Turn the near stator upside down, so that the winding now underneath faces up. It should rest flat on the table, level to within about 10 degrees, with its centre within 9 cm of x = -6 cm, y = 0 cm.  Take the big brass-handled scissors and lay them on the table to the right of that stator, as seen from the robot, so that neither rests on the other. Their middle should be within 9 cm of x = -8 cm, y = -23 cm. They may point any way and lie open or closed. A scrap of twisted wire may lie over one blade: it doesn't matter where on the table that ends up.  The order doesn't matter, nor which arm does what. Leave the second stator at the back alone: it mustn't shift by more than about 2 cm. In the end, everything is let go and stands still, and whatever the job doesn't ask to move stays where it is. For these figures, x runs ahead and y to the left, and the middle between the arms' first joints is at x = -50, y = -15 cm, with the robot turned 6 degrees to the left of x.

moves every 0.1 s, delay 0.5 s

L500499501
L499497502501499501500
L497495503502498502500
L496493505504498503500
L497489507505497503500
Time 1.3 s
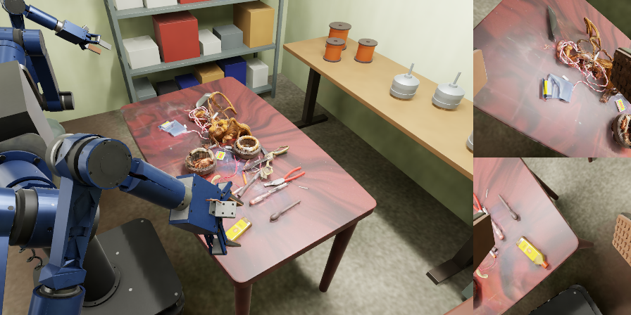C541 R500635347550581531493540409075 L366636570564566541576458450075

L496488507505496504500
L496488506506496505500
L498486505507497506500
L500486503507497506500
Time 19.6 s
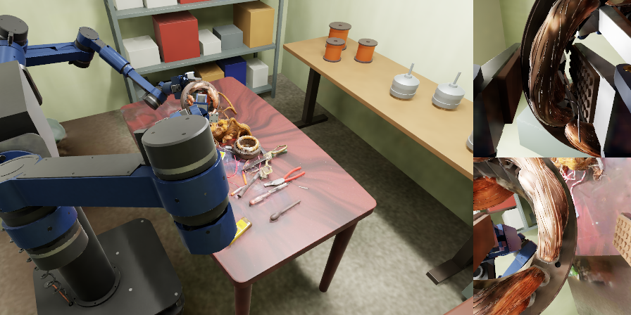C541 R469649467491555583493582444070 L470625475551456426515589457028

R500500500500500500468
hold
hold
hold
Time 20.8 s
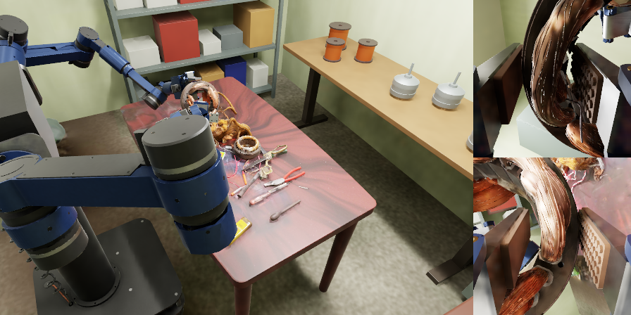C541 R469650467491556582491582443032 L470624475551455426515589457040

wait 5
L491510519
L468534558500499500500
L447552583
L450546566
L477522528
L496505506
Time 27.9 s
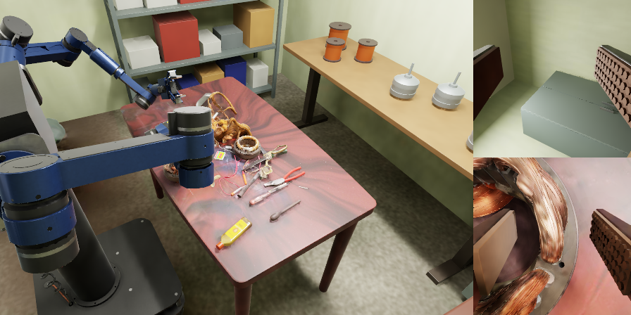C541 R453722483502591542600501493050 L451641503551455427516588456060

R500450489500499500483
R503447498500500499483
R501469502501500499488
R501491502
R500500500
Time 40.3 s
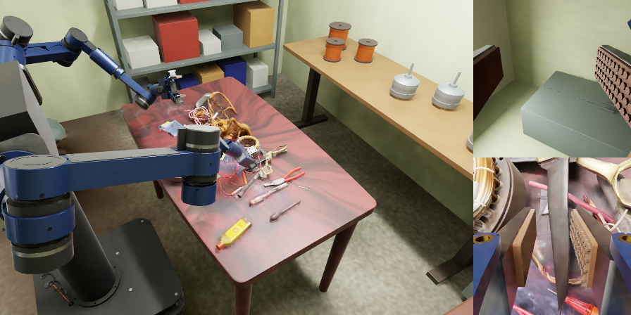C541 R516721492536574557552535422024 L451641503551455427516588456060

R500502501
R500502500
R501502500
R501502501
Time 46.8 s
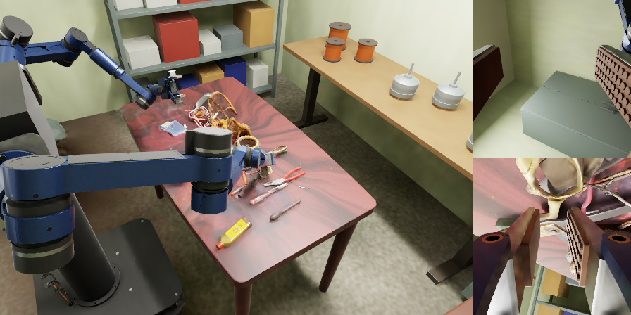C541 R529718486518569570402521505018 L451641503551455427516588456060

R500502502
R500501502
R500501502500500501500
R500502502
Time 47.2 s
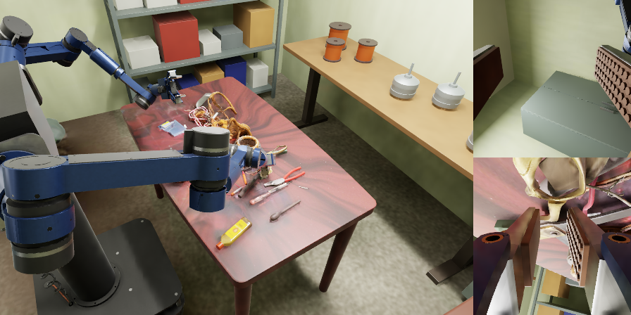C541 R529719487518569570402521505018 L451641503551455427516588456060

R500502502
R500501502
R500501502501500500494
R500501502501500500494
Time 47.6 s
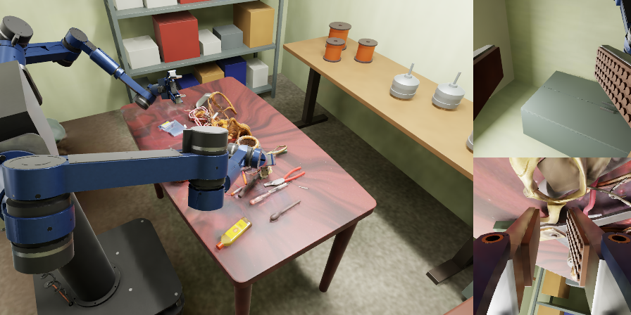C541 R529720488518570570402520505018 L451641503551455427516588456060

R500502501
R500502502
R500502502
hold
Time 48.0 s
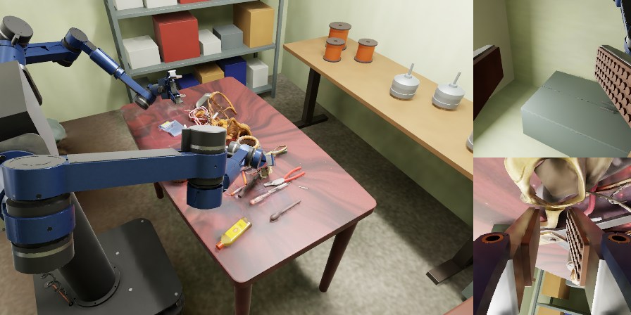C541 R529721488518570570402520505018 L451641503551455427516588456060

hold
hold
hold
hold
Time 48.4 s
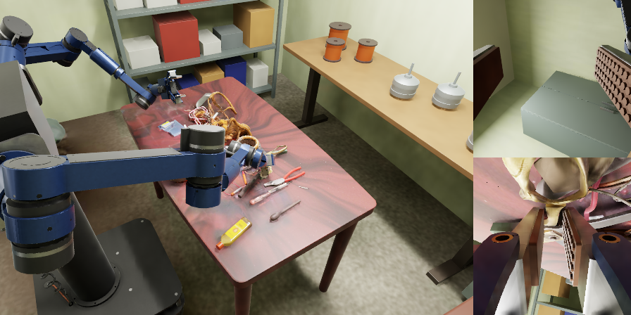C541 R529721489518569570402520505013 L451641503551455427516588456060

R501500502
R501500502
R500500502
R500500502
R500500503
R500500503
R500501502
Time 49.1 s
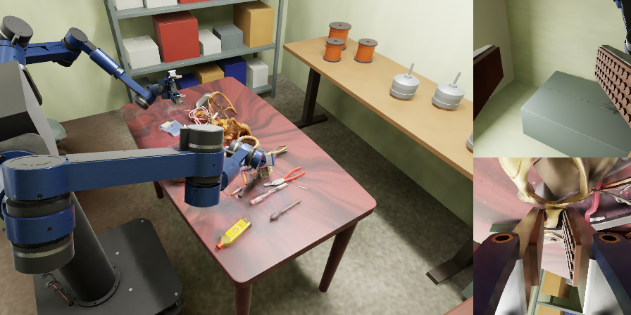C541 R529722490518569570402520505013 L451641503551455427516588456060

R500501502
R500501502
R500502502
R500502501
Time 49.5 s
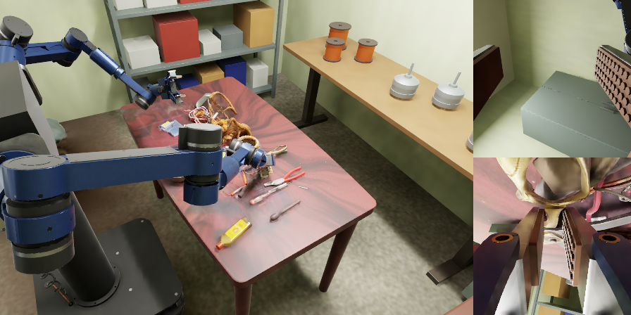C541 R530722490518569570402520505013 L451641503551455427516588456060

hold
R501501501
R501501502
R500501502
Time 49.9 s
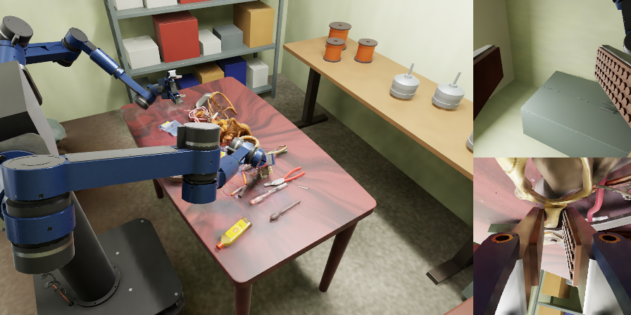C541 R530722491518569570402520505013 L451641503551455427516588456060

R500502502
R500502502
R499502502
hold
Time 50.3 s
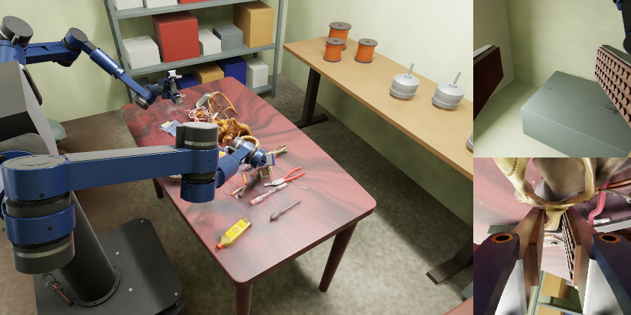C541 R530723492518569570402520505013 L451641503551455427516588456060

R500501501
R501502502
R500501502
hold
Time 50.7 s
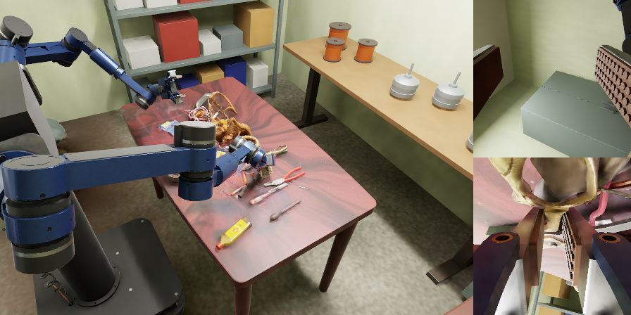C541 R530724492518569570402520505013 L451641503551455427516588456060

hold
hold
hold
R500499501499500499500
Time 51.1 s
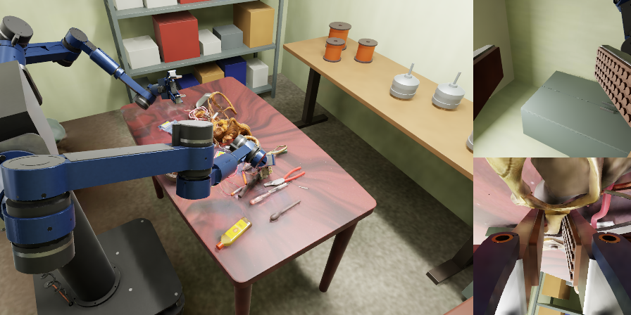C541 R530724493518569570402520505013 L451641503551455427516588456060

R499497503499500497500
R499498502500499498487
R499500500500499499487
R501500500500500500491
R500501500500500500491
R500500500500501500491
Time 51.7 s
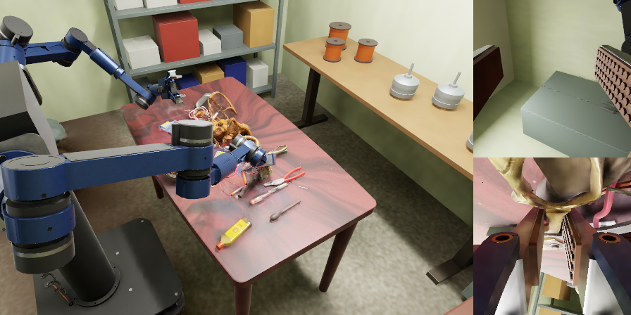C541 R530724493519569569402521505013 L451641503551455427516588456060

R500499499500502500491
R501498499500505500491
R502498498500505499491
R500498498500503499491
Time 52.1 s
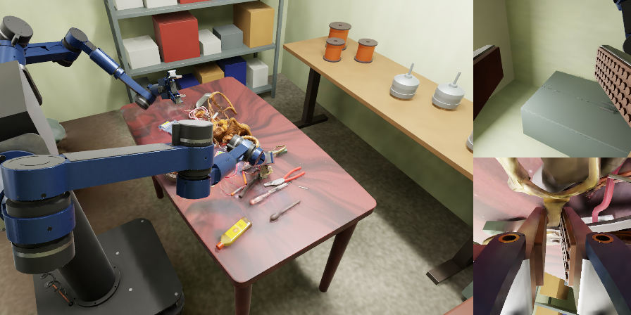C541 R530723494519569570403523505009 L451641503551455427516588456060

R502494496
R502491496500501500491
R503488496
R503486495
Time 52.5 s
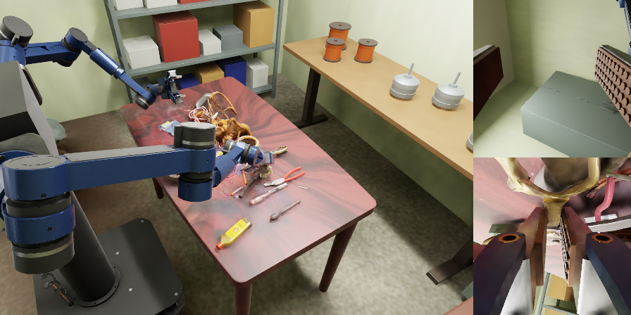C541 R530723494523569568403522510009 L451641503551455427516588456060

R502492497
hold
hold
hold
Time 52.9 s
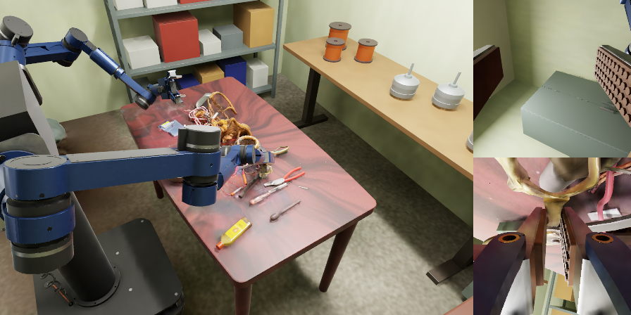C541 R531721492525569568403522513009 L451641503551455427516588456060

R502494497
R503489494
R505478489500498500491
R508469484500497500491
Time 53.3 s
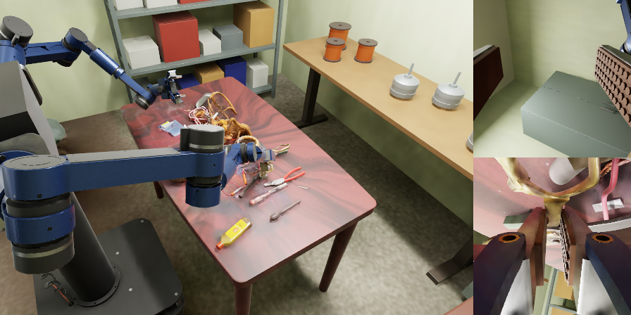C541 R531718491525569568403522513009 L451641503551455427516588456060

R510466478500496499491
R511466472500494499491
R511469466500492500491
R511473464500491500491
R513475464501492501491
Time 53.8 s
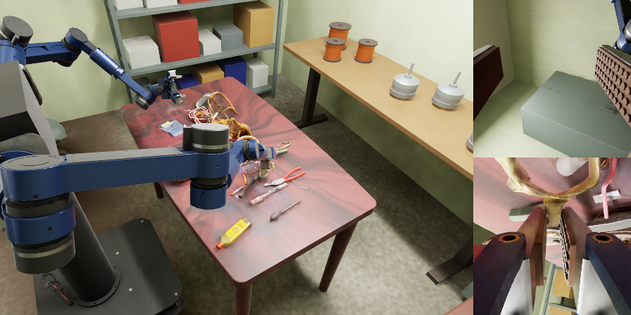C541 R532711488523569568403522511009 L451641503551455427516588456060

R511475466501492500491
R508482476500494500491
R506489485500497500491
R503495493
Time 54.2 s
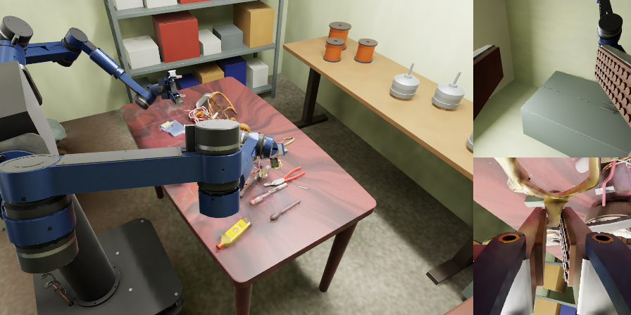C541 R535698475516570570403522499009 L451641503551455427516588456060

R501499498
hold
hold
hold
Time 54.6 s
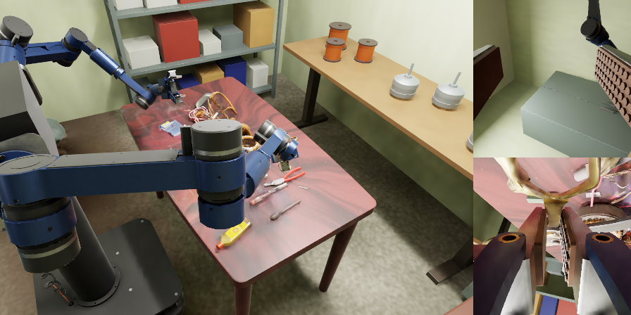C541 R538690463507569572403522488009 L451641503551455427516588456060

R497502499500498500491
R488509497498495500491
R477517493497492500491
R466523490496488500491
R457528486496484500491
R451528484497482500491
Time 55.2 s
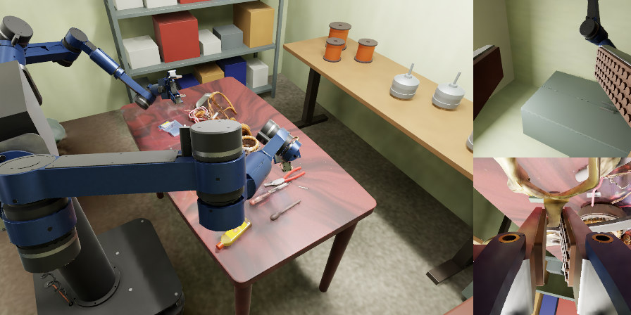C541 R538689462507569572403522488009 L451641503551455427516588456060

R444528481497481501491
R442526479498479501491
R441523479500479501491
R443518479502480502491
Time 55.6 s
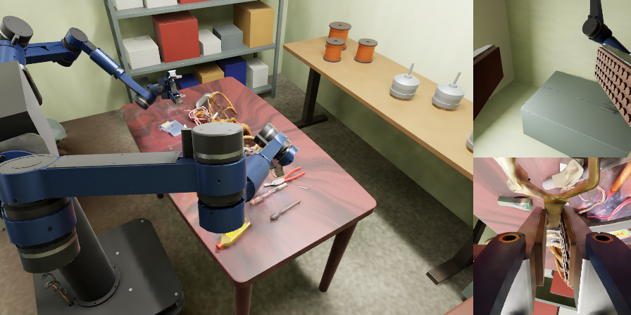C541 R527696459496572569407523471009 L451641503551455427516588456060

R446513480502481503491
R453509481503484503491
R461506484504487502491
R471504488502491502491
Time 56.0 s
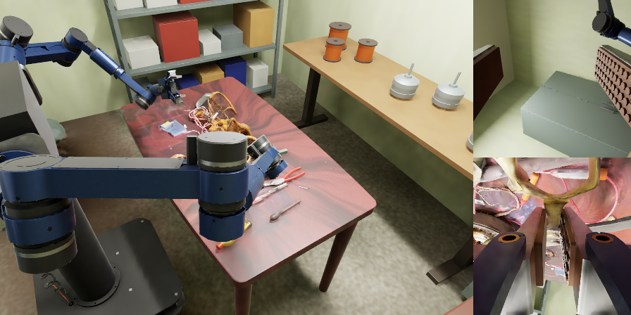C541 R502708451475574562420521443009 L451641503551455427516588456060

R483502493501495501491
R494500498
hold
hold
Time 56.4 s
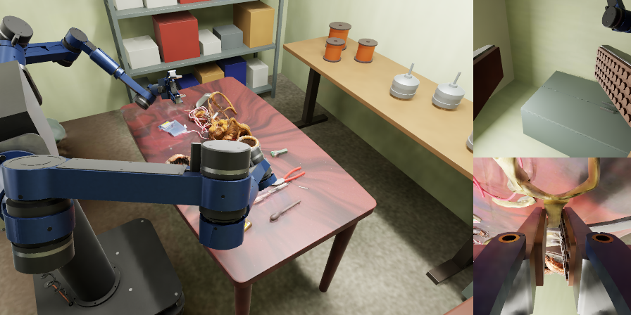C541 R480713443456570556438522425009 L451641503551455427516588456060

hold
hold
R500501500
R500502500
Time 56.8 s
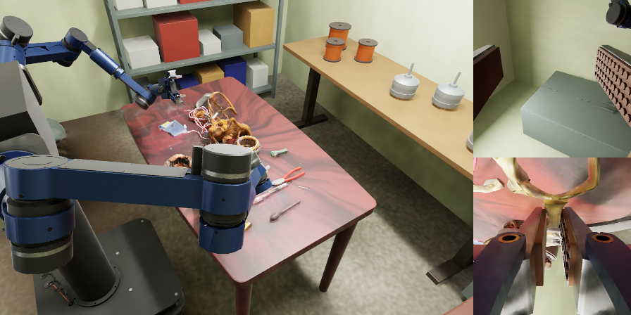C541 R474714440452569554443522421009 L451641503551455427516588456060

R500503500
R500503500
R500502500499500501491
R500502500
R500502501
R500503500
R500503500
R500502500
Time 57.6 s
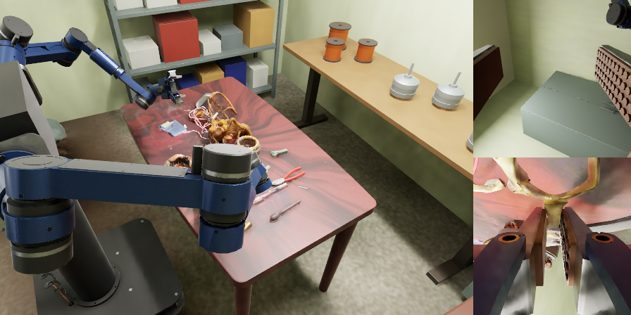C541 R474714440452569554443522421009 L451641503551455427516588456060

R500502500500500501491
R500502500
R500503500
R499503500
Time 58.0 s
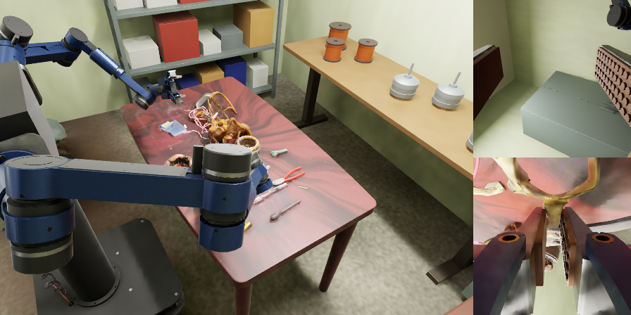C541 R474715440451569554443522421009 L451641503551455427516588456060

R500502500499500501491
R500502500
R500503501
R500502500
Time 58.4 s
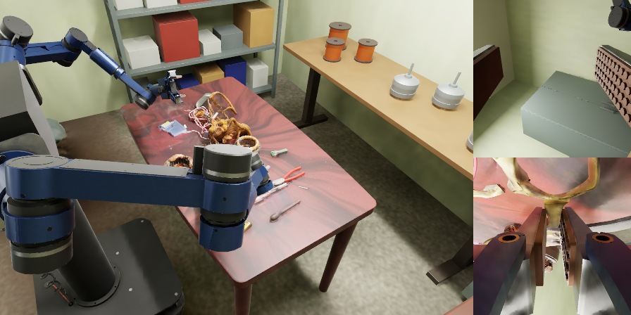C541 R474716441451569554443521421009 L451641503551455427516588456060

R500502500
R500503500
R499503500499500501491
R500502500
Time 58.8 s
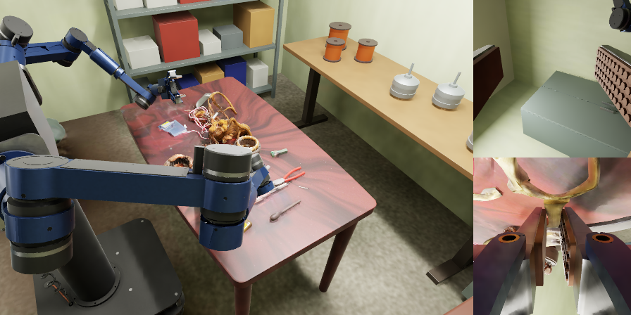C541 R474717440450569553443520420009 L451641503551455427516588456060

hold
R500502500
R499503500
R499502500
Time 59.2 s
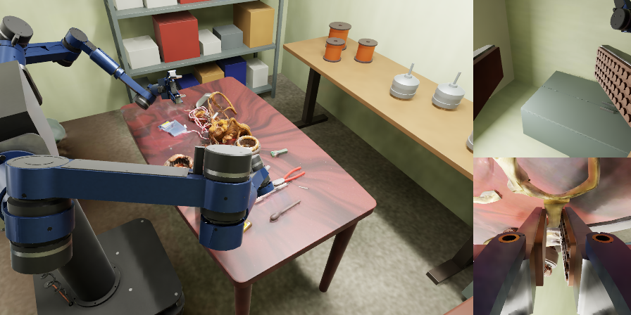C541 R474718440450569553443520420009 L451641503551455427516588456060

R500502500
R500503500
R500503500
R500502500499500501491
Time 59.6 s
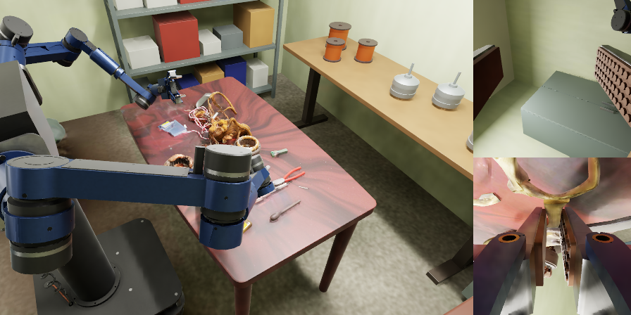C541 R474719441450569553443519420009 L451641503551455427516588456060

R500502500
R500502501
R500502500
R499503500
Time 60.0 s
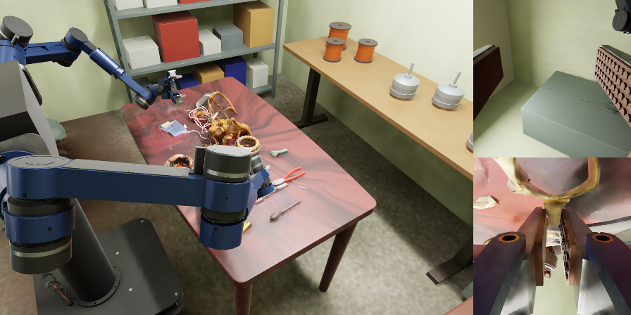C541 R474720440450569552443519420009 L451641503551455427516588456060

R499503500
R500502500
R500502500500499501491
R500503500
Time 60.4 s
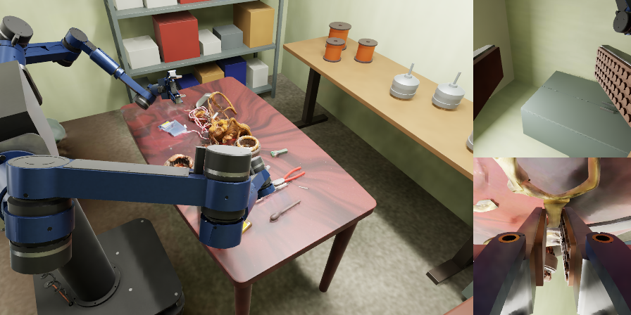C541 R474720441449569552442518420009 L451641503551455427516588456060

R501503500
R500502500
R499502500
R499502500499500500491
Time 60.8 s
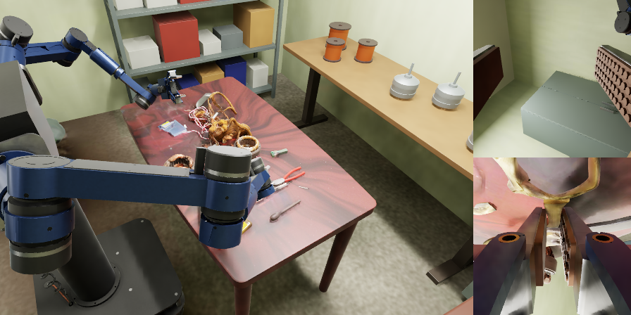C541 R474721441449568552443517420009 L451641503551455427516588456060

hold
R500502500
R500503500
R500502500
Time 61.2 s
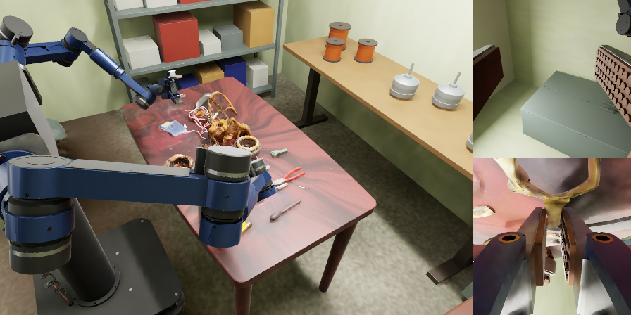C541 R474723441448568552443517420009 L451641503551455427516588456060

R500502500
R500503500
R500503500
R500502500
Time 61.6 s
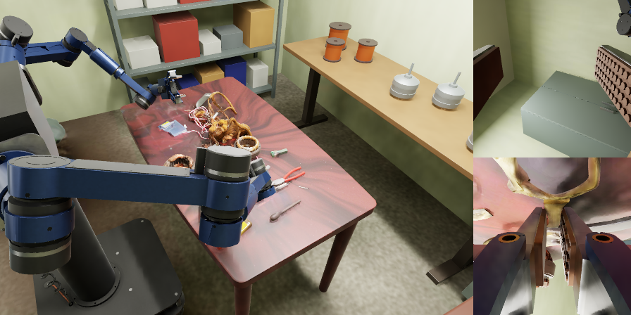C541 R474723440448569551443517420009 L451641503551455427516588456060

R500502500
R500502500
R499502500
R499503500
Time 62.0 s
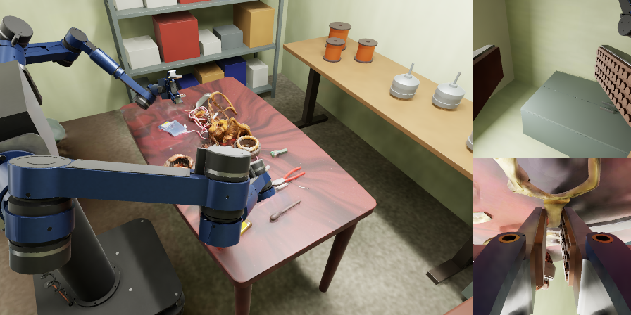C541 R474724441448569551443516420009 L451641503551455427516588456060

hold
R500501500
R500502500
R500503500
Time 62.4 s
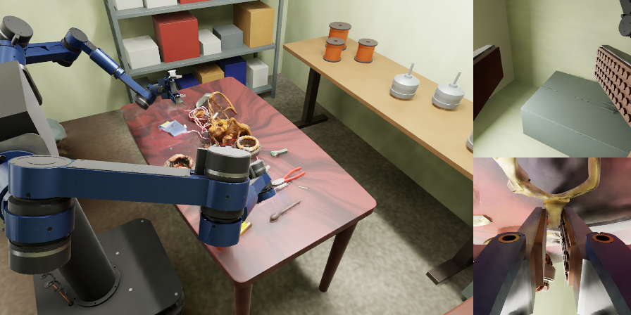C541 R474725441448569551443516420009 L451641503551455427516588456060

hold
R500502500
R500502500
R500502500
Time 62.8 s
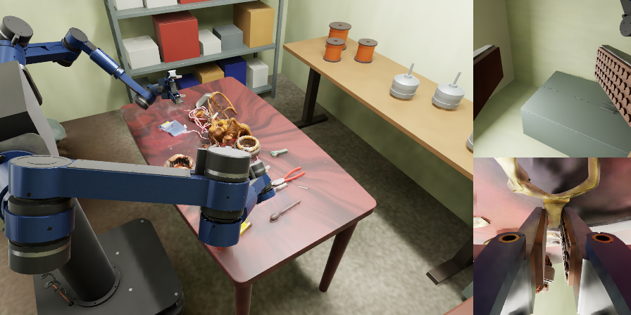C541 R474726441448569551443516420009 L451641503551455427516588456060

R500500500
R500500500
R500500499
R501499499
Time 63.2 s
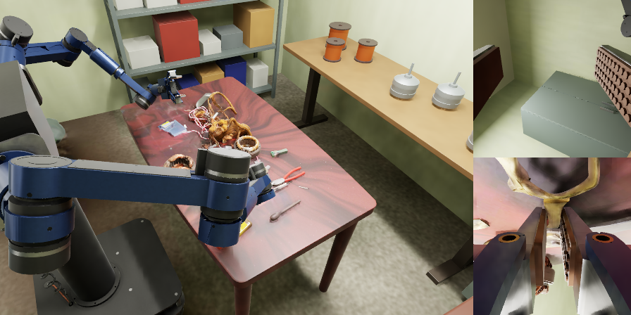C541 R474727441448568551443516420009 L451641503551455427516588456060

R501499500
R500500500500500500514
R500500500500500500512
R500500500500500500510
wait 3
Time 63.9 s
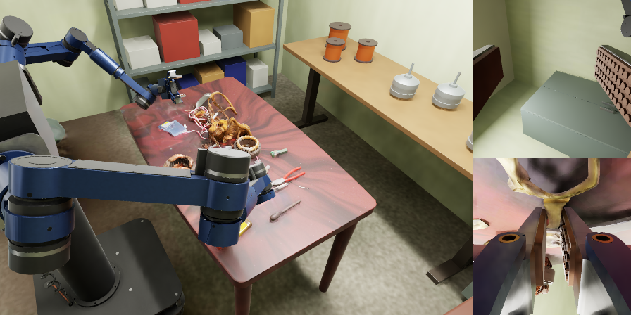C541 R474727441448568551443516420009 L451641503551455427516588456060

hold
R504486496
R507471492
R507461487500500500507
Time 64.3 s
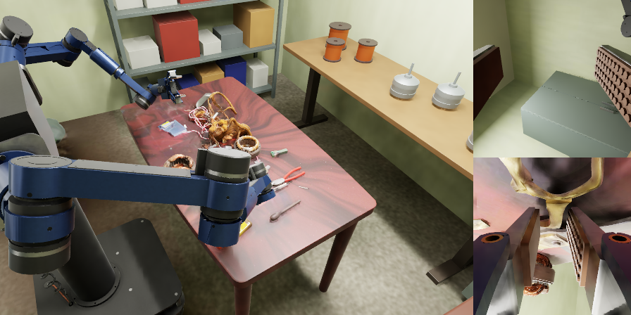C541 R474727441448568551443516420019 L451641503551455427516588456060

R504455482500500500507
R502462472500501499519
R500471464500501499516
R500473461500500500510
R500473461
R500473461
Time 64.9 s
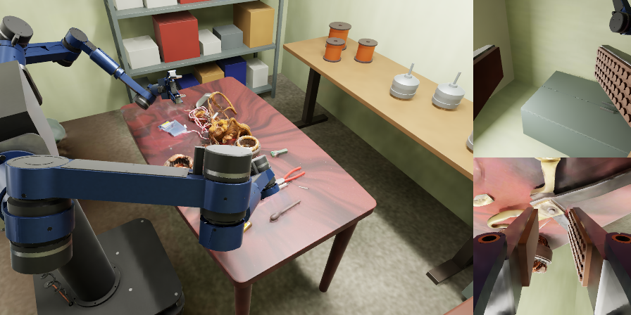C541 R475714436447568551443515419022 L451641503551455427516588456060

R499473461
R499474461
R500474462
R500473462
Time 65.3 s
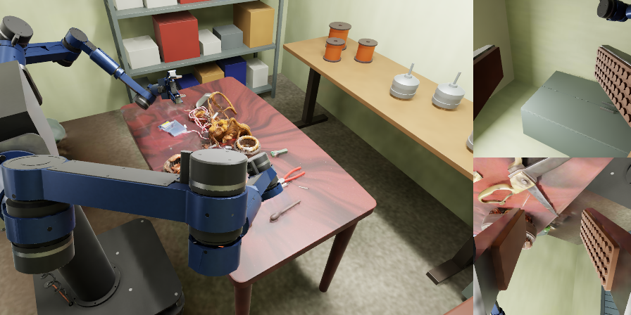C541 R474701421447568550443515419038 L451641503551455427516588456060

R499473462
R500485478
R502496495
hold
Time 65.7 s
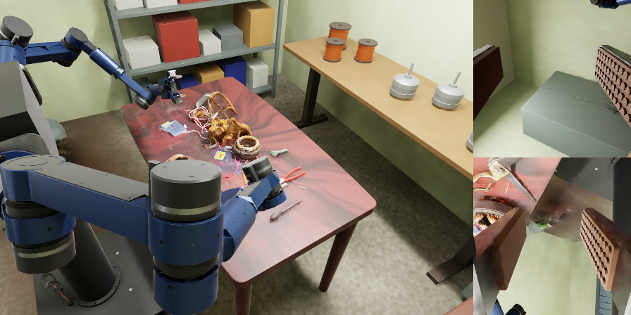C541 R473689404447568550443515419038 L451641503551455427516588456060

hold
hold
hold
hold
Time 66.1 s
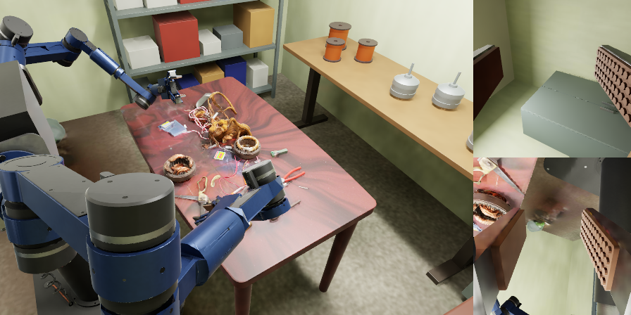C541 R472681392447569550442515420038 L451641503551455427516588456060

hold
hold
hold
hold
